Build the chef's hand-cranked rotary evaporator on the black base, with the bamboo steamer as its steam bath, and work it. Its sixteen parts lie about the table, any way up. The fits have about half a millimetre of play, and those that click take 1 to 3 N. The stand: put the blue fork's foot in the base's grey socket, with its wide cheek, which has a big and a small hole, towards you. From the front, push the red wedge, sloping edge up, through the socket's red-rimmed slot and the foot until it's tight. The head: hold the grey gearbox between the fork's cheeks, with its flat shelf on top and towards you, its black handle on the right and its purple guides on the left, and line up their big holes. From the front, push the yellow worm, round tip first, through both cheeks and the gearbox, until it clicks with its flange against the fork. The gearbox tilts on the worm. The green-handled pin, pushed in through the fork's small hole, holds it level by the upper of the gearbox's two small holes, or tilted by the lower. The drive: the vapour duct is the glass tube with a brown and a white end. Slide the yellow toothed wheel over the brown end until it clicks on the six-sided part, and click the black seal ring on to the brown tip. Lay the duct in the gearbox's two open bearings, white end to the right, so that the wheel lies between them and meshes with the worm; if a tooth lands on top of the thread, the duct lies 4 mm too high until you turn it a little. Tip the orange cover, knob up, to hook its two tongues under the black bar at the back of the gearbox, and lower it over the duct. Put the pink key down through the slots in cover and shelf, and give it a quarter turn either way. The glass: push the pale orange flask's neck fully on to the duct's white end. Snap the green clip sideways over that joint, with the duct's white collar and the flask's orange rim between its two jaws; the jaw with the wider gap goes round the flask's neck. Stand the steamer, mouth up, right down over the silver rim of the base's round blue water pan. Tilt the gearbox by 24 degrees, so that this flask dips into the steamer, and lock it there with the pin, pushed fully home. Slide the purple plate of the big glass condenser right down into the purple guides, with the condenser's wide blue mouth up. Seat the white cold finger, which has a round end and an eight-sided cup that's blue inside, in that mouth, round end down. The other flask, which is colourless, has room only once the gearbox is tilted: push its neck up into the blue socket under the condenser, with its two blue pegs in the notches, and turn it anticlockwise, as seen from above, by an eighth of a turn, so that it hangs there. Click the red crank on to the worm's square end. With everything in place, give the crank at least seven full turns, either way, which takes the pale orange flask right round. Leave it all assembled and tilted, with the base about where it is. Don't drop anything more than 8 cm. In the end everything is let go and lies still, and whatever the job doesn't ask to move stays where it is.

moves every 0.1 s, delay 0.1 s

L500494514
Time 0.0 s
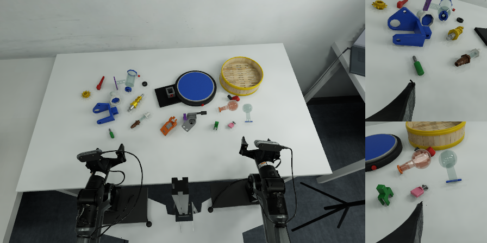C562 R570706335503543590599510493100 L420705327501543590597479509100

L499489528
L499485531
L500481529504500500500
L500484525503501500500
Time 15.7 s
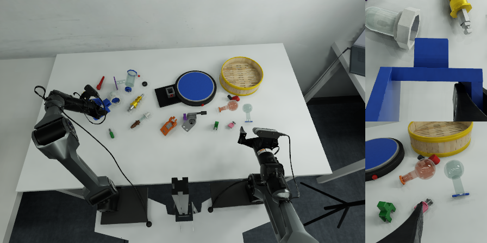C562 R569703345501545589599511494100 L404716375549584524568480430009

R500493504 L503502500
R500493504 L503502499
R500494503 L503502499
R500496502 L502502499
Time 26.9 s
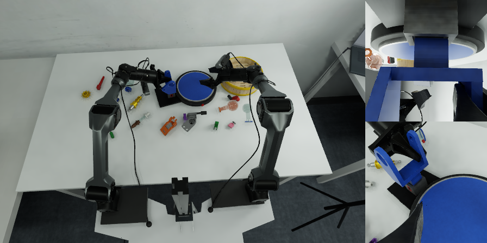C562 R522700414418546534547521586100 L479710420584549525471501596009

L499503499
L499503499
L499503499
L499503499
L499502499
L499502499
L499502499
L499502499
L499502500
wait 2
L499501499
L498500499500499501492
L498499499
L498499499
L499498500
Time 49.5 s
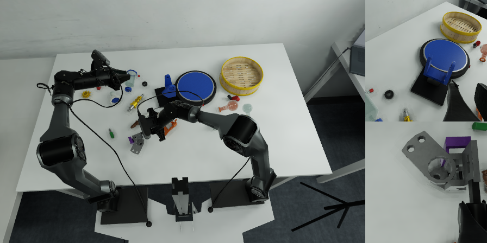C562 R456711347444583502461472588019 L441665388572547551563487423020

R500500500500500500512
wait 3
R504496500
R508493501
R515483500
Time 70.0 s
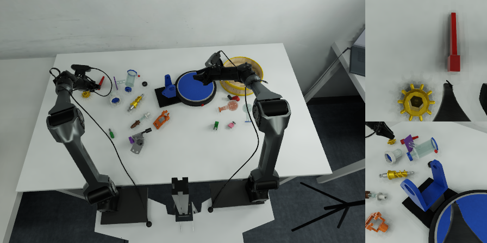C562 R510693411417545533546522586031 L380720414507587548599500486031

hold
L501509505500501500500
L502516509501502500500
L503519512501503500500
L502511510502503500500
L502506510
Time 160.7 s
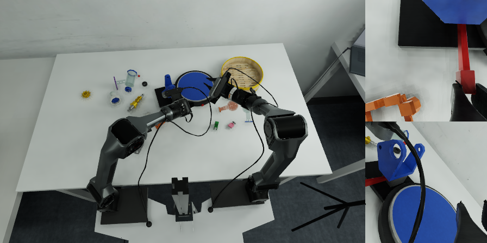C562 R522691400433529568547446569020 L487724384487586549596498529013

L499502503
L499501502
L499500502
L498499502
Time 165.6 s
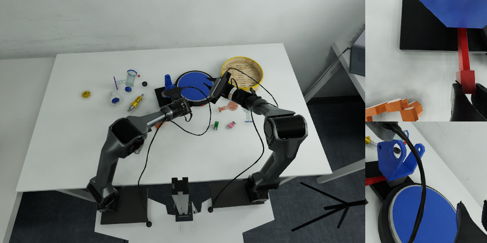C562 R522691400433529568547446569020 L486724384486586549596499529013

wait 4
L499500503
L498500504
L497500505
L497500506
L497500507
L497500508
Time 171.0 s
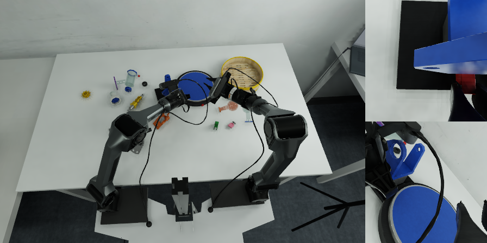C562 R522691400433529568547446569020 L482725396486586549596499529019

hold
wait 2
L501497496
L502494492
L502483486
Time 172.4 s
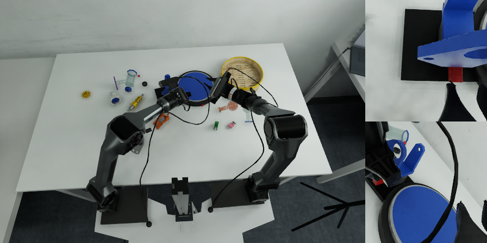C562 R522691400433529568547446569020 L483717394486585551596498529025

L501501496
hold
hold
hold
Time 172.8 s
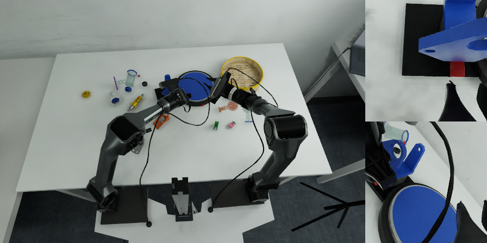C562 R522691400433529568547446569020 L483718392486586550596499529025

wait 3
L492497498498503502500
L485494496496507503500
L474490491493512504500
L466488489491516504500
L461487486490519504500
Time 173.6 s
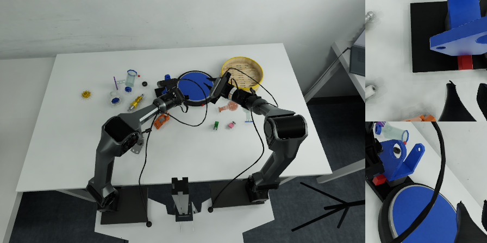C562 R522691400433529568547446569020 L479715389487588546598504520025

L463486484491521503500
L466487482492522502500
L468487480493522501500
L470488479495523500500
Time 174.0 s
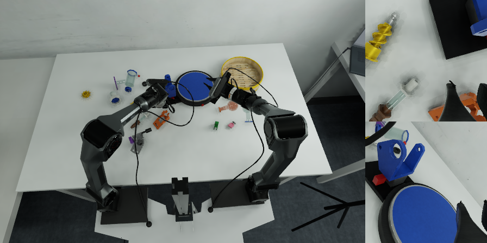C562 R522691400433529568547446569020 L465710380494593536599509493025

L471488478496523499500
L473489477497524498500
L475490476499524498500
L477491475501523497500
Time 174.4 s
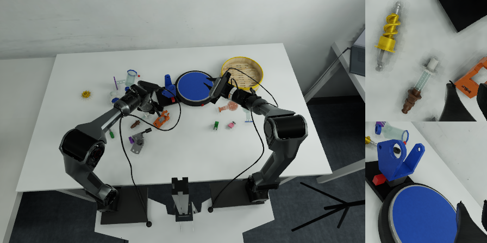C562 R522691400433529568547446569020 L455706370504595530594507466025

L479491475502523497500
L480491475504523497500
L482492475505523497500
L484494476507522497500
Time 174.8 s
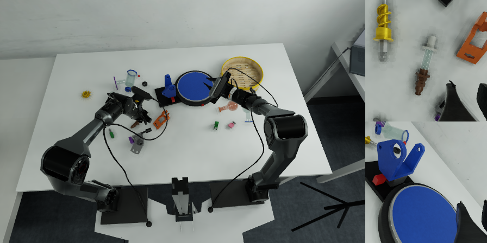C562 R522691400433529568547446569020 L448703360514595529582505443025

L486495476508521497500
L488496478509519497500
L490496480510518497500
L491497482510517498500
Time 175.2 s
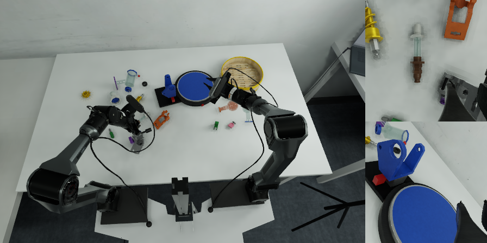C562 R522691400433529568547446569020 L445702351523592531568507427025

L492498484511515498500
L495499491508509499500
L496499493508508499500
L495499494508507499500
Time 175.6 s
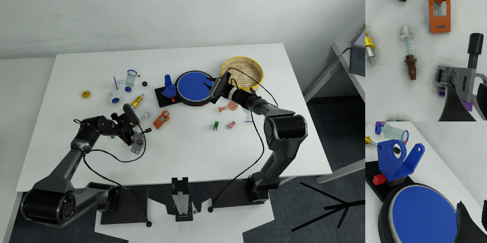C562 R522691400433529568547446569020 L443701344530589534553514417025

L496499496507506499500
L497500497506505500500
L497500497506504500500
L496500497506504500500
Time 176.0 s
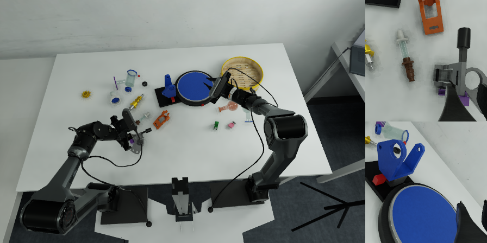C562 R522691400433529568547446569020 L442701341533587537546519413025

L497500499505502499500
L497500500505502499500
L497500499506502500500
L497500499506502500500
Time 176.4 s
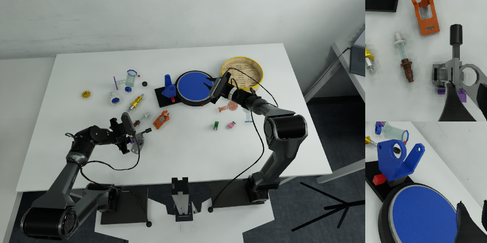C562 R522691400433529568547446569020 L442702338535585539541524412025

L497500501504501500500
L498500503
L498500504
L498500504
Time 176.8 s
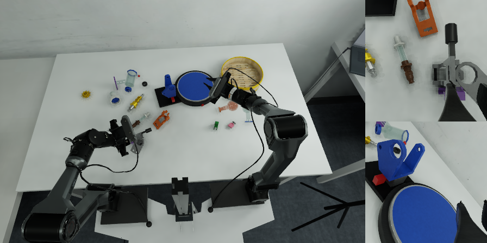C562 R522691400433529568547446569020 L442702338536584541537527411025

L498499504
L498499505501497499500
L498499504
L499500503
hold
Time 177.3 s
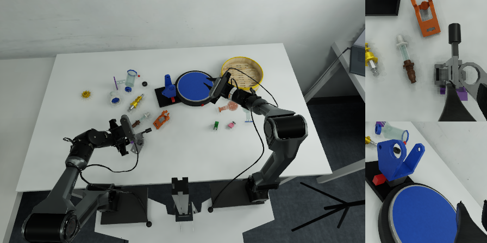C562 R522691400433529568547446569020 L441701338536583542539528412025

hold
hold
hold
L504509504
L507515507
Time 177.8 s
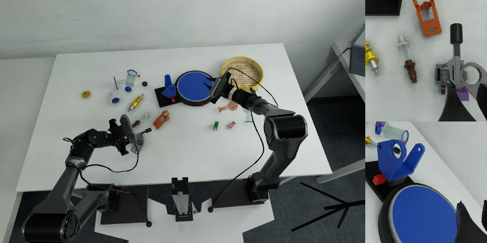C562 R522691400433529568547446569020 L441702339535583543540528413025

L509517509
L509516508
L508513506
L507511505
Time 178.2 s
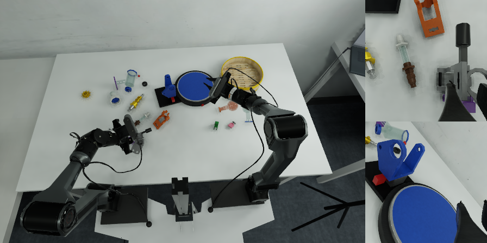C562 R522691400433529568547446569020 L443707342535583543541527413025

L506509504
L505508504
L504506502
L504506502
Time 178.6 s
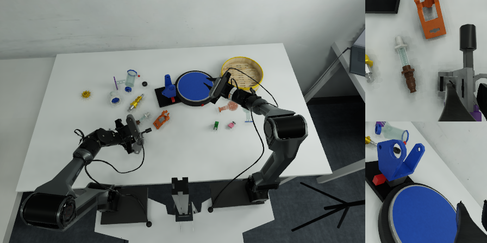C562 R522691400433529568547446569020 L444710343535583543542528413025

L505507502
L505506502
L504504500
L503502499
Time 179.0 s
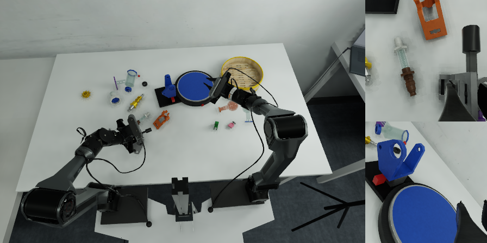C562 R522691400433529568547446569020 L445711344535583543541528413025

L502502499
L502501499
L502501499
L502501499
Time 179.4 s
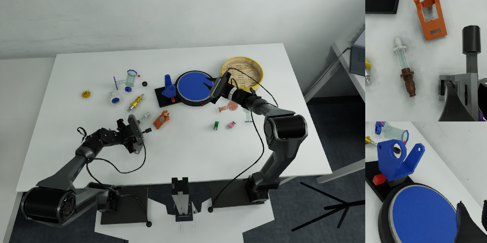C562 R522691400433529568547446569020 L445712344535583543541528413025

hold
hold
hold
hold
L500500500500500500475
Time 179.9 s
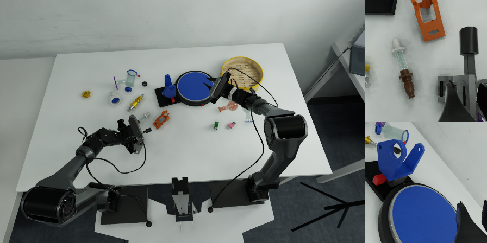C562 R522691400433529568547446569020 L446712344535583543540528413025

L500500500500500500475
L500500500500500500487
L500500500500500500495
L500500500500500500495
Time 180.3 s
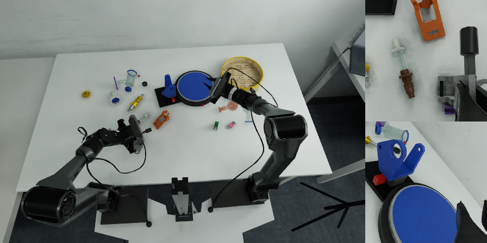C562 R522691400433529568547446569020 L446712344535583543540528413006

L500500500500500500495
L500496500
L500491500
L500482500
L500472500
L501476501
L500485500
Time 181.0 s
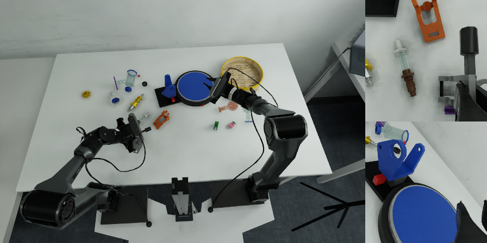C562 R522691400433529568547446569020 L446707344535584542540527412006

L500492501
L500493501
L500493501
L500493502
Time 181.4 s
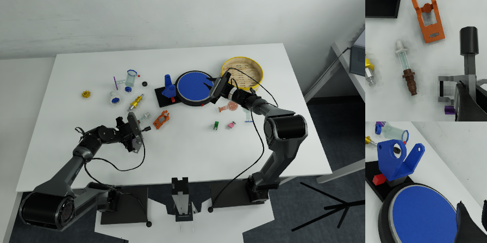C562 R522691400433529568547446569020 L446707343535584541540526412006

L500494502
L500496501
hold
hold
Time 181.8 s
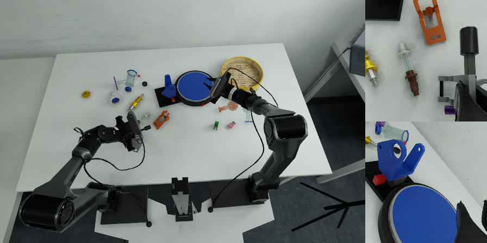C562 R522691400433529568547446569020 L446705344535583542540527413006

hold
hold
R503498503498504502512 L502497504502502502495
R507497506497507503512 L505495508504505505495
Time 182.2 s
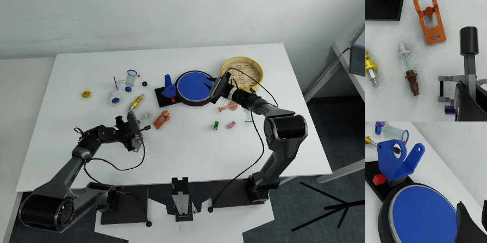C562 R522691400433529568547446569026 L446705344535583542540528412006

R515495511494513507506 L511490514507509509495
R521492514492518510500 L515487519509512511495
R524489515492520512500 L519484523512513512495
R525488514492521512500 L521482524513513512495
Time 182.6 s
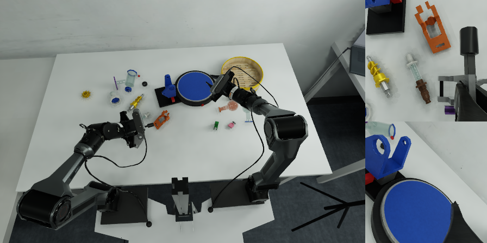C562 R526691403441531575559454566031 L449701348532584544527537411006

R525488512492521513500 L526480524514513511495
R525489509491521514500 L529479524515513510495
R524490507491520514500 L532477522516513508495
R522491505492518514500 L534476520516513507495
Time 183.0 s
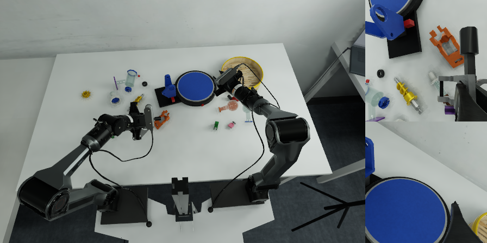C562 R536689408459534584580470551031 L459693356529580552505553416006

R515493503494513511500 L527482515512510505495
R514493501495512511500 L528482512512509504495
R515494500494513512500 L532481511512510503495
R513493500495512510500 L529482510511509502495
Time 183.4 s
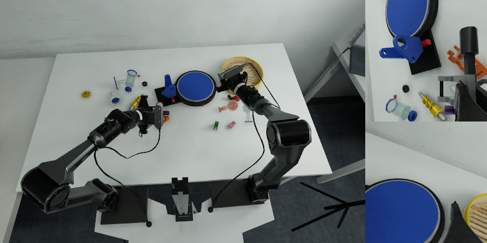C562 R542689409468537587590483541031 L468687360530575559492563423006

R513494499494513511500 L532480509512510501495
R514495498494514513500 L535478507513510501495
R511495498495511511500 L530482505511509501495
R511496496495512513500 L530481504511509500495
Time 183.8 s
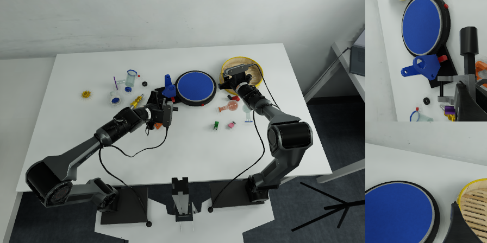C562 R546689409476541588596494529031 L476681362534570563484571431006

R512496495493513514500 L532481502511509500495
R512497493492515517500 L532481501510509500495
R512499492491516518500 L529483501509508499495
R511500490491516518500 L524486500508507499495
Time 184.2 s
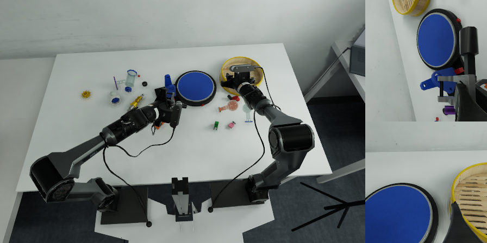C562 R551690408484547587599513512031 L485675363539563567477577441006

R509500489491516518500 L522489499507506499495
R506500488491515518500 L516493499505504499495
R504501488491515519500 L511496500503503499495
R501501487491514519500 L507498500
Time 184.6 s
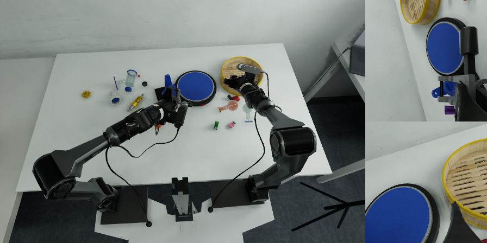C562 R555692404490555583595530492031 L489672362542560569474580446006

R499501486491514519500 L506499501
R497501485491514519500 L506499500
R495501484491513520500 L506499500
R493500483490512519500 L505499500
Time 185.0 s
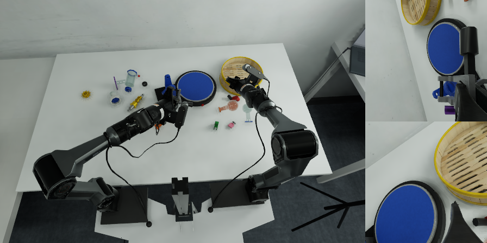C562 R555694400491563577584547472031 L490672363542559569475580446006

R492500483490511519500 L503499500
R489500482490511520500
R487500482490511520500
R484499481490511521500
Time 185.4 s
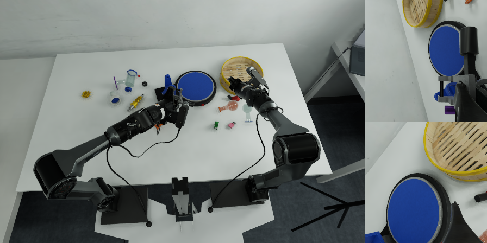C562 R553696394488570570568558454031 L490672363543558569474581447006

R482498481490510521500
R481496481489509521500
R479495480489509521500
R477494480489508522500
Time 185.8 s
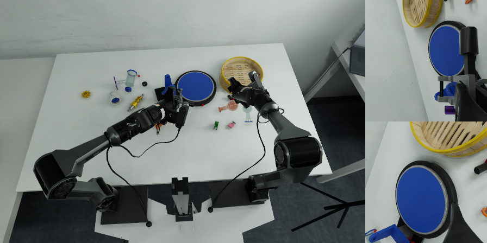C562 R548696388480576562548563439031 L490672363543558569474581447006

R475493479489508522500
R473491479489507522500
R472489479488507522500
R471487479488506522500
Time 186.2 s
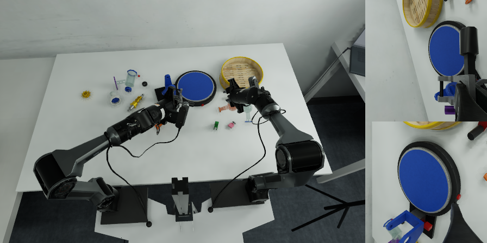C562 R542695382468578554528562427031 L490672363543558569474581447006

R470485478488505523500
R469483477488504523500
R468481476488503523500
R468478476488503522500
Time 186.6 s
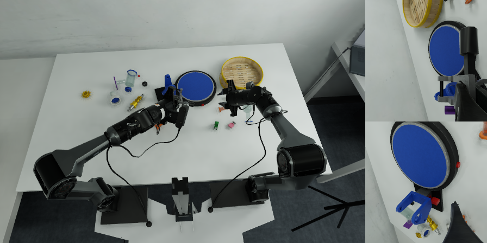C562 R533691375453576545509555417031 L490672363543558569474581447006

R468477476488502522500
R468474476488501522500
R468473475488500523500
R469471475488499522500
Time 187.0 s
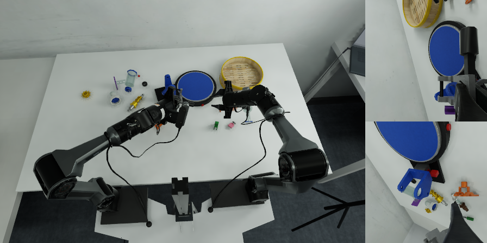C562 R525684369438569538494543410031 L490672363543558569474581447006

R471471475489499521500
R479478482492499515500
R482479484493498513500
R483481484494498512500
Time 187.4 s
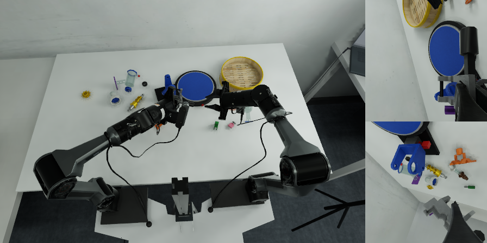C562 R518678363427561531487532406031 L490672363543558569474581447006

R485482485495498510500
R487482486495498509500
R488485487496498508500
R489485488496498508500
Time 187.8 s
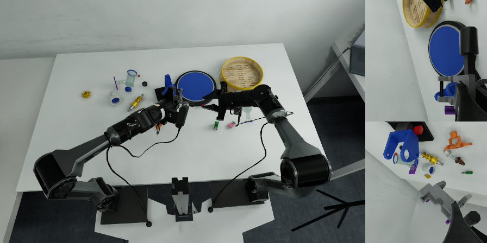C562 R515674360422556527485526404031 L490672363543558569474581447006

R491487489497498507500
R492488490497498506500
R492488490497498506500
R492488490497498506500
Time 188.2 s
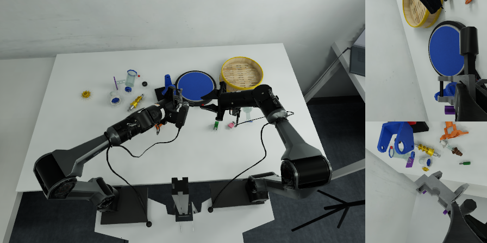C562 R513671358419553525485522404031 L490672363543558569474581447006

R492488490498498506500
R494490492499498504500
R495493493499498503500
R496495494
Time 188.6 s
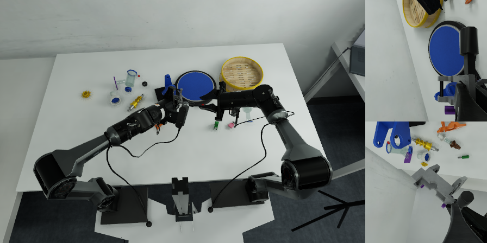C562 R512670357417551524485520403031 L490672363543558569474581447006

R496495494
R497495495
R497495495
R497495496
